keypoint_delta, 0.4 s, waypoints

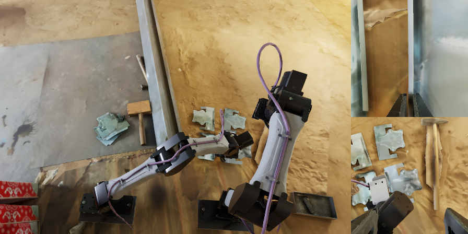R 321 623 392, 21 88 43, 90 -1 -43, 55. L 241 970 403, 14 94 31, 98 -9 -18, 5. Camera 1023, 0 85 53, 100 0 0

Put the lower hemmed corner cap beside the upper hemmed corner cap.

R500500500496500502504500498 L501533508485498516493495513
